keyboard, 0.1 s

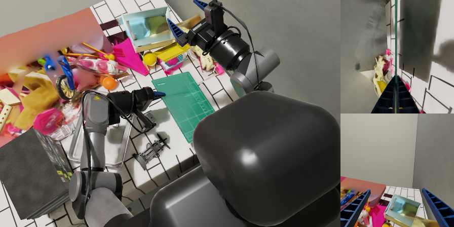R 40 595 486, -65 9 75, 75 1 66, 101. L -32 888 331, 81 49 33, -42 87 -25, 2. Camera 1004, 0 96 27, 100 0 0

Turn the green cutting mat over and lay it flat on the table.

L> f2 x2
